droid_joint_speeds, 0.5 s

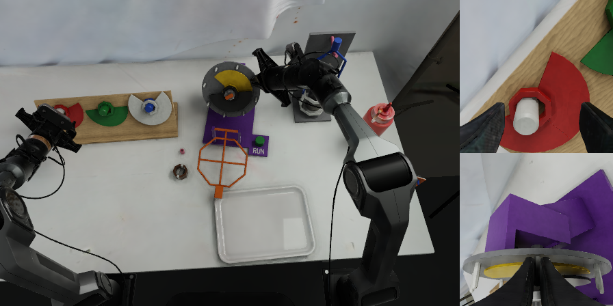R joints 16 121 -102 34 42 39, 525 -85 184, 49 51 -70, -49 -50 -71, 5. L joints 30 108 -54 61 -27 2, 452 458 127, 85 4 -52, -35 -70 -62, 58. Camera -5 -8 871, 42 0 -91, -2 -100 -1

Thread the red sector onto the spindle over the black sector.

[0.00, 0.00, 0.00, 0.00, 0.00, 0.00, 1.00, 0.05, 0.07, -0.09, 0.14, -0.01, -0.17, 0.42]
